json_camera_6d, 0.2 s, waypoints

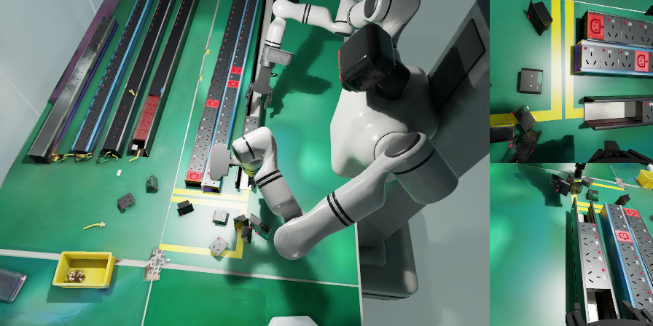R 45 -225 1201, -24 88 41, -97 -21 -13, 62. L 26 42 1012, 3 23 97, 12 -97 22, 0. Camera 1014, 0 -51 -86
{"right": {"position": [0.045, -0.225, 1.201], "rotation": [0.031, 0.431, -0.902, -0.969, -0.208, -0.133], "gripper": 0.062}, "left": {"position": [0.026, 0.042, 1.012], "rotation": [-0.992, -0.108, 0.060, 0.118, -0.967, 0.225], "gripper": 0.000}}

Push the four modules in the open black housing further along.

{"right": {"position": [0.044, -0.221, 1.207], "rotation": [0.029, 0.429, -0.903, -0.968, -0.212, -0.132], "gripper": 0.062}, "left": {"position": [0.016, 0.023, 1.035], "rotation": [-0.992, -0.106, 0.064, 0.114, -0.986, 0.125], "gripper": 0.000}}
